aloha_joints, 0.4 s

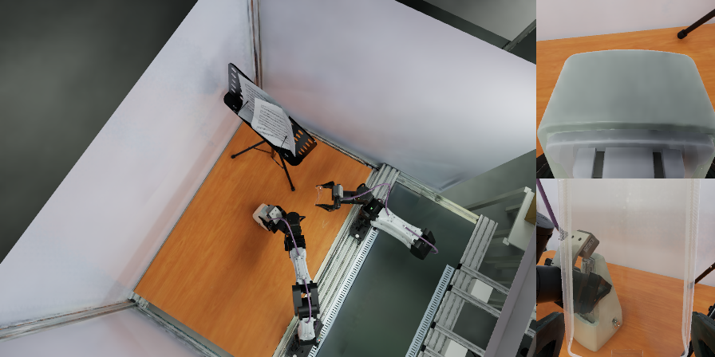R joints -8 24 10 14 -36 -1, 254 -244 238, 89 46 0, 46 -89 1, 75. L joints -53 123 83 7 -40 -20, 424 -79 134, 90 -13 -42, -16 -99 -3, 63. Camera 284 131 1734, 13 -21 -97, -86 -51 0
[-0.922, 2.142, 1.451, 0.121, -0.699, -0.354, 0.68, -0.147, 0.411, 0.168, 0.252, -0.626, -0.009, 0.82]

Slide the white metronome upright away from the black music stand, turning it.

[-0.876, 1.980, 1.286, 0.117, -0.855, -0.431, 0.63, -0.147, 0.411, 0.168, 0.252, -0.626, -0.009, 0.77]
